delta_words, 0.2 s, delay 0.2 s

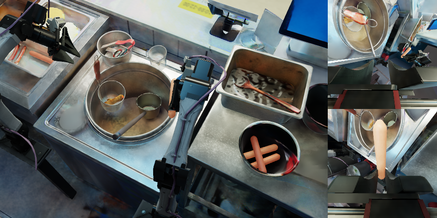R 30 908 539, -34 82 46, 92 39 -1, 20. L -349 908 767, 73 67 10, 67 -74 6, 45. Camera 1218, 0 86 51, 100 0 0

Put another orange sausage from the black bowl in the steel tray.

R left 129 down 8 away 54 tipnear 5 cw 7 tipleft 24 close 20 L right 99 up 16 near 66 tipaway 2 cw 16 tipright 11 open 6
